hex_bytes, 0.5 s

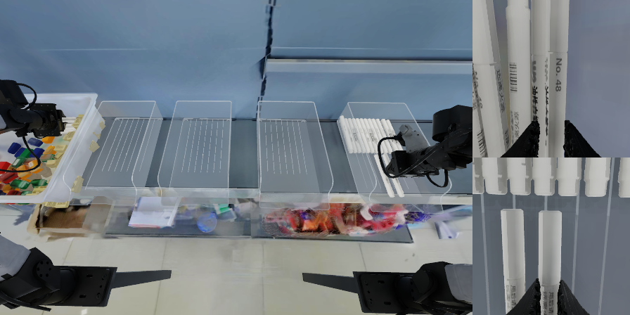R 465 539 257, 1 97 24, 100 0 -3, 12. L -621 526 451, -25 73 63, 1 -65 76, 20. Camera 560, -1 87 49, 100 1 0

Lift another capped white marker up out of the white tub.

8008047FC7FF80A80CB5B81B7FD7FB80C80B7F9CC6
